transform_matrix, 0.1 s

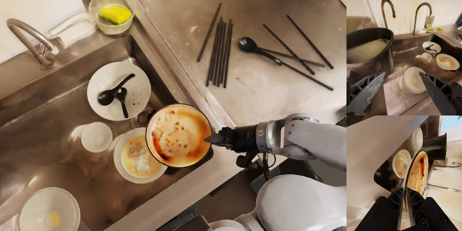R 236 -208 221, 52 64 -56, 35 45 83, 2. L 249 405 327, 75 -29 -60, -37 -93 -1, 78. Camera 87 -9 1111, 28 -16 -95, -51 -86 0
right matrix: -0.780 0.346 0.522 0.236 0.626 0.446 0.640 -0.208 -0.011 0.826 -0.564 0.221; gripper: 0.002
left matrix: 0.558 -0.365 0.745 0.249 -0.224 -0.931 -0.289 0.405 0.799 -0.005 -0.601 0.327; gripper: 0.078

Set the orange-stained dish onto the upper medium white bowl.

right matrix: -0.822 0.313 0.476 0.243 0.570 0.467 0.677 -0.180 -0.011 0.827 -0.562 0.219; gripper: 0.000
